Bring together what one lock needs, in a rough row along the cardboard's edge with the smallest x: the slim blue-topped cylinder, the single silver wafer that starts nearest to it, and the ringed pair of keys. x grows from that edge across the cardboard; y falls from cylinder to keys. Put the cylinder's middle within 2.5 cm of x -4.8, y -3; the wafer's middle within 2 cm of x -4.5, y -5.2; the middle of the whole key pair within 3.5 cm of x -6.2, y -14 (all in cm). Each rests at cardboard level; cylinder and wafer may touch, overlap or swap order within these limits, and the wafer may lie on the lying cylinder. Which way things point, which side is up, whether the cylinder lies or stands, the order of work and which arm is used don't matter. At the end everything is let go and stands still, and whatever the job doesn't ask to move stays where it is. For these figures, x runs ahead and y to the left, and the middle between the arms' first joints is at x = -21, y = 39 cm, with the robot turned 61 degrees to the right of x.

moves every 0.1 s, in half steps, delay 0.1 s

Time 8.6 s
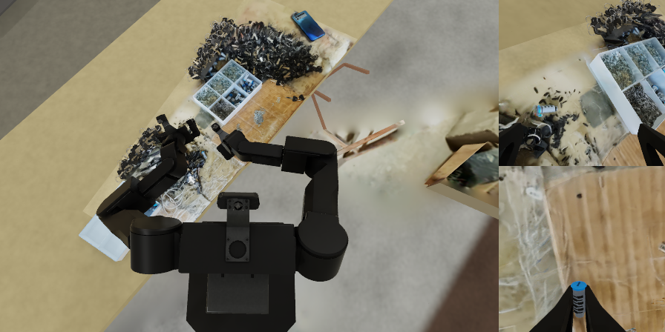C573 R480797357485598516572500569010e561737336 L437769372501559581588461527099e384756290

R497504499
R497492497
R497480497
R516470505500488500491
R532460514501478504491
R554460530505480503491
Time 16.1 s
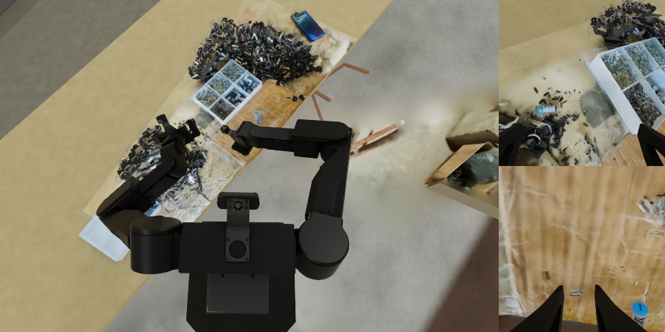C573 R496798358500600500550500587027e566717342 L437769372501559581588461527099e384756290

R503508497
R503508497
R503510497
R503510497
R503508497
R503510497
R503510497
R503510497500500500478
R503510497500500500478
R508510499499502498490
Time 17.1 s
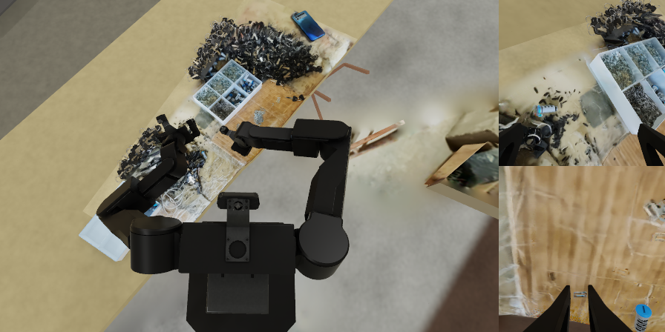C573 R495798357499600500548501588012e565716343 L437769372501559581588461527099e384756290

R511510501
R511508503
R511510503
R511496503
R511482501
R518466511499494498490
R522452522500486500490
R546456550504488501490
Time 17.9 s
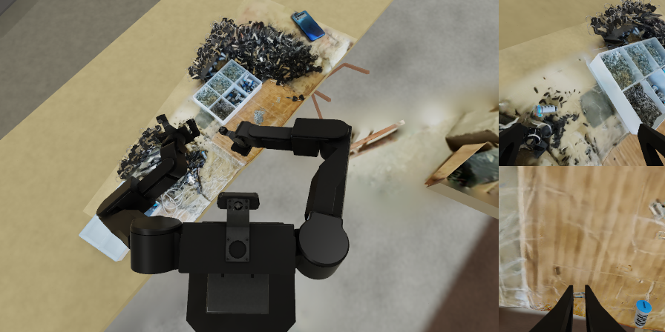C573 R495795357500600499544501590010e565714343 L437769372501559581588461527099e384756290

R565470561503490501491
R557486550502498499491
R553494552504500499491e520472497
R544498544502494499491e515476499
R554500549503498495491
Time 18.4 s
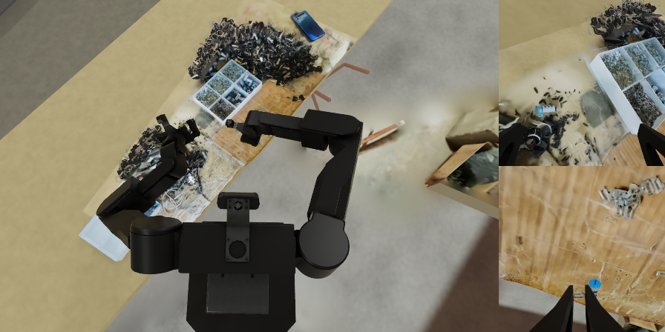C573 R503791366499600499531501595010e570707343 L437769372501559581588461527099e384756290

R544498538
R537506530501500497491
R531508523502494499491
R530510528504498499491
R526508521502498499491
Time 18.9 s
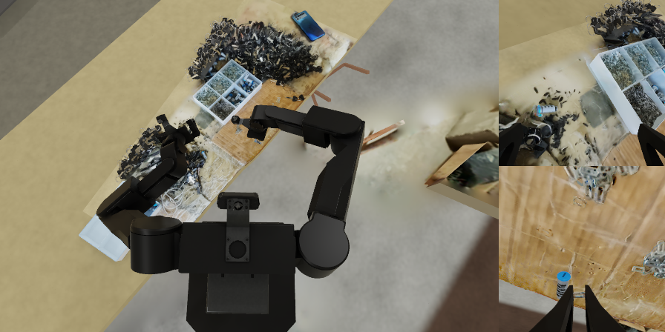C573 R509793371500600499526501597010e571706343 L437769372501559581588461527099e384756290

R525510517
R521506512
R516510505
R514514504
R513512502
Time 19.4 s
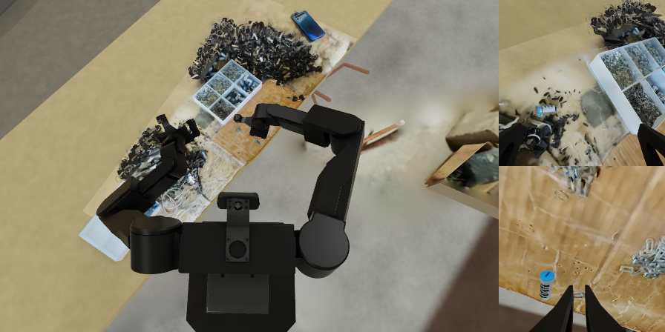C573 R511794374500600500525500597010e571706343 L437769372501559581588461527099e384756290

R512512498
R509514495
R509514495
R509512495
R509510495
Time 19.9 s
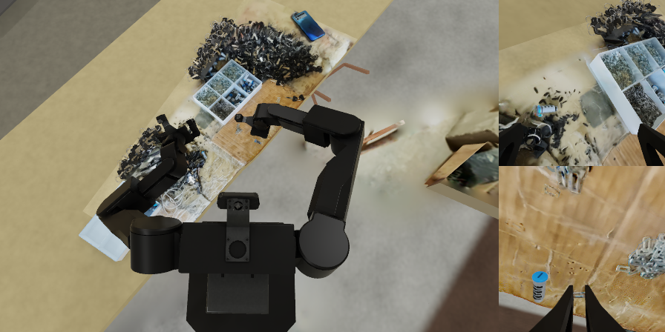C573 R512795375500600501525499597010e571706343 L437769372501559581588461527099e384756290

R507508496
R507506496
R506504498
R504502501
R504502501
R504500501
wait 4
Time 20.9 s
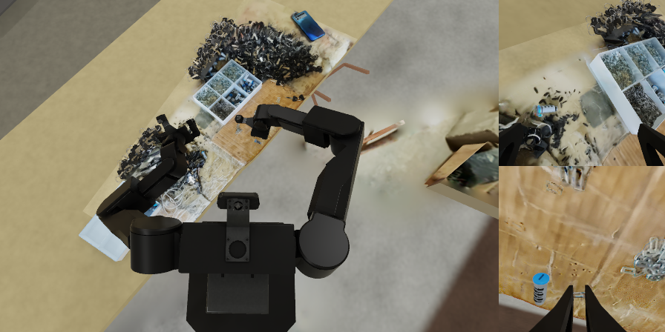C573 R512796374500600500525500597010e571707343 L437769372501559581588461527099e384756290

hold
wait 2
R500500500500498500514
R500500500500498500513
R501500502500500500510
hold
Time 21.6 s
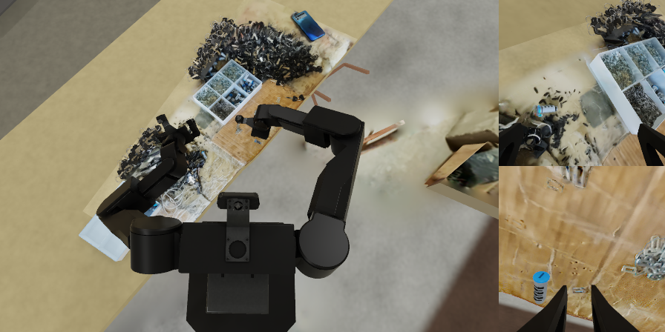C573 R512796374500600500525500597021e571707343 L437769372501559581588461527099e384756290

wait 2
R500490500
R500482500
R498468501
R496454501
R499454515509514503526
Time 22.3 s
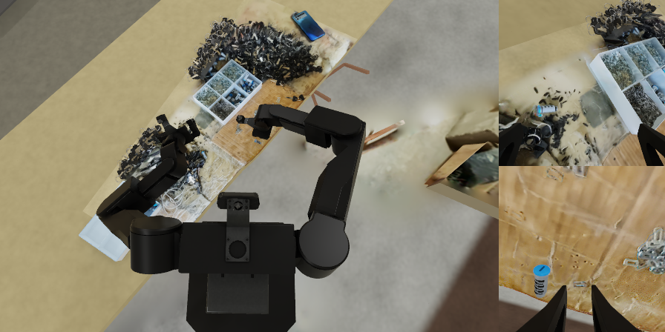C573 R514795373501600498526501597021e572706342 L437769372501559581588461527099e384756290

R506464523514530504526
R515472520512532504514
R516476522511532507500
R516478524511532507500
R516482524510534505500
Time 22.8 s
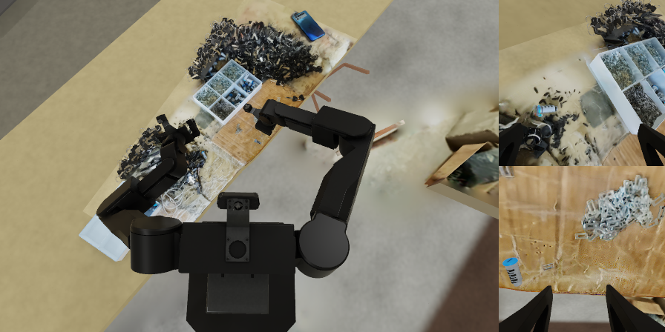C573 R519789380502600509552491585046e578704341 L437769372501559581588461527099e384756290

R515488520510534505500e523522486
R515492518511532507500e521526487
R516498518509532508500
R520492523510534505500
R517490526511534507500
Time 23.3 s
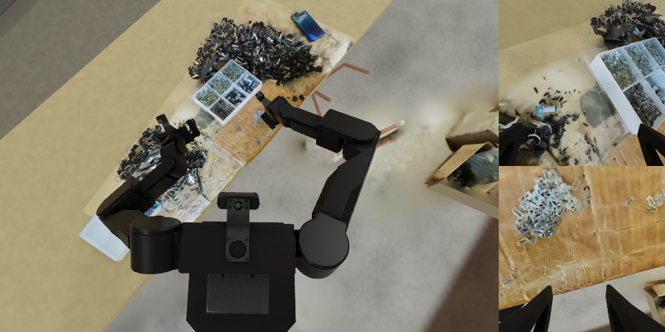C573 R526787388504598520577484562046e582708338 L437769372501559581588461527099e384756290

R518496523510534505500
R522498522508536506500
R519498525510534505500
R522498528510536505500
R520498529510536505500e496530495
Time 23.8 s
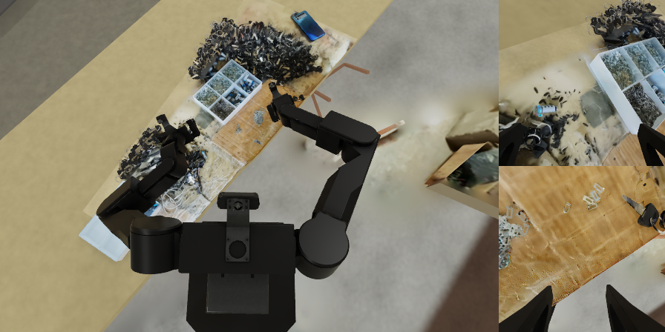C573 R534786395510595528593481532046e583711337 L437769372501559581588461527099e384756290

R516500528511534507500e492532496
R509502527511534507500
R505500528510534505500
R498500530511532507500
R501502529511534507500
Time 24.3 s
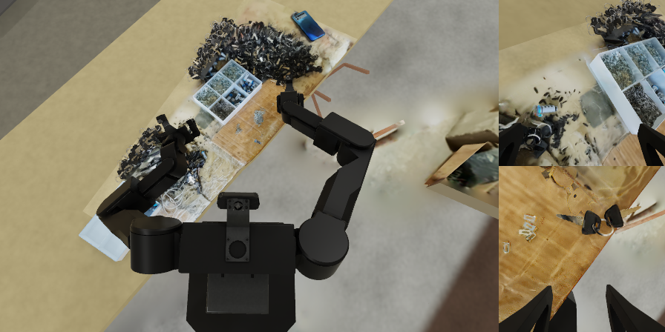C573 R543785403519592534598481497046e582716336 L437769372501559581588461527099e384756290

R507506527511536507500
R505506528511534507500
R503506527509534508500
R503508528509534508500
R506508530509536508500
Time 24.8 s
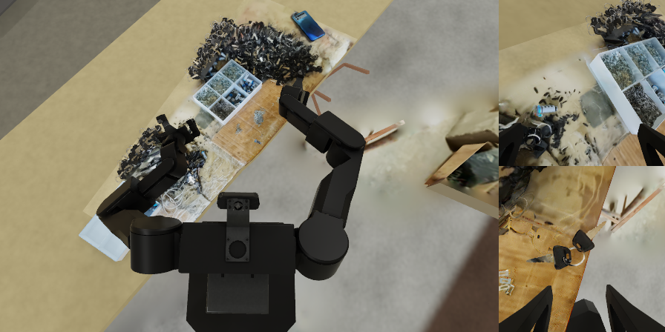C573 R551785410528588537592486464046e577721338 L437769372501559581588461527099e384756290

R509512527509538508500
R508514525509536508500
R508518523509536508500
R505520521507534508500
R493518511503522508500
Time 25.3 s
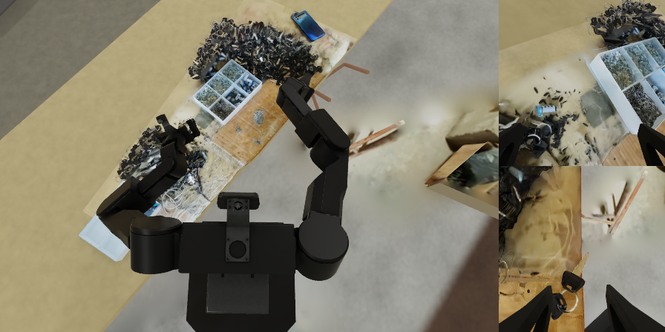C573 R558786418538585537576494435046e568725339 L437769372501559581588461527099e384756290

R491520505504524507500e453522503
R492520507506528506500
R480530498501524510500
R475526496498510507500
R482518498498502507500
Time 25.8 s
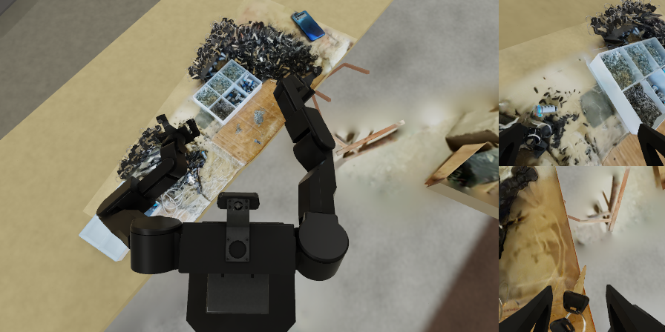C573 R560790420544583533561499421046e558728340 L437769372501559581588461527099e384756290

R485516499
R479518501
R476520498
R472516497
R470510498
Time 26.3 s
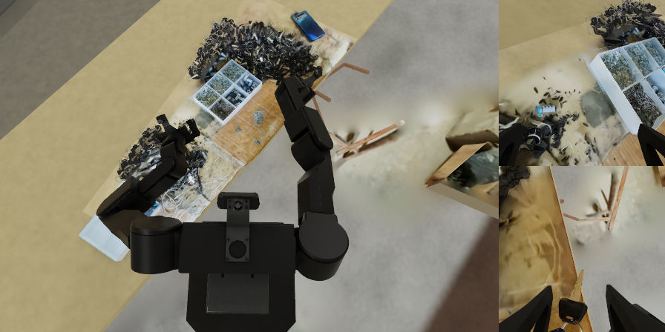C573 R562792421544584532560499420046e557728341 L437769372501559581588461527099e384756290

R472508497
R472508499
R472508499
R472508497
R478506497
R487504500
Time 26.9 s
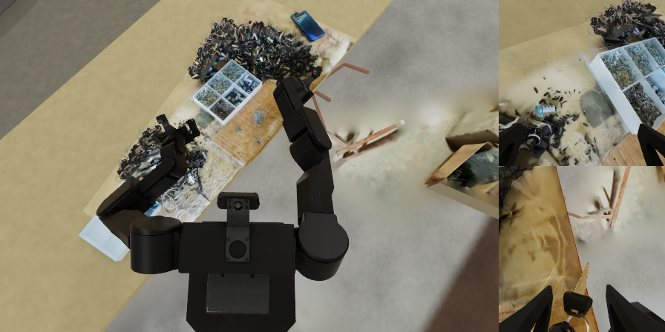C573 R559793420543584532561500420046e556729341 L437769372501559581588461527099e384756290

hold
R496498501
R496498501
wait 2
R497506499
R497510499
R497514497
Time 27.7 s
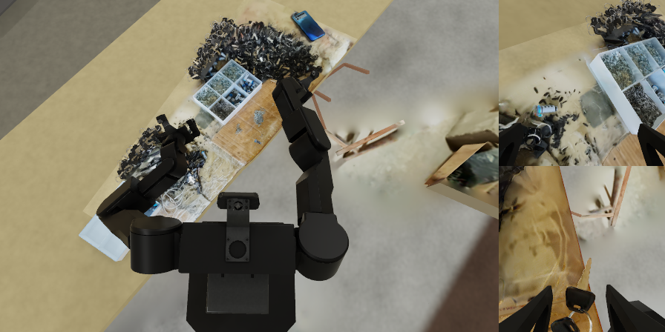C573 R558794420542585533561500421046e555729341 L437769372501559581588461527099e384756290

R500518494
R504522494
R504520494
R504518492
R505510496
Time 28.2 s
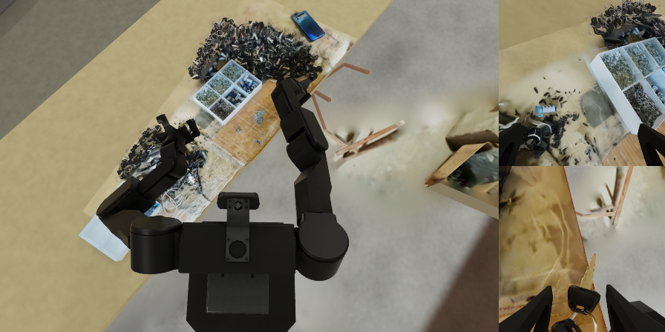C573 R557797421542585533561501421046e553730341 L437769372501559581588461527099e384756290

R504508494
R505506496
R503504497
R505504496
R503504497
R504504499
R504504499
hold
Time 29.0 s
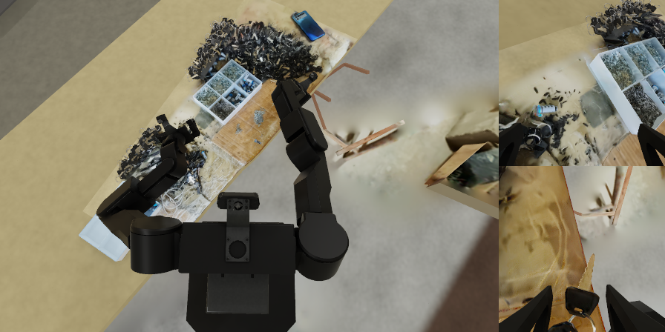C573 R558798420542585532561500421046e553730340 L437769372501559581588461527099e384756290

hold
hold
R498502501
R500506500
R499506498
R501504497
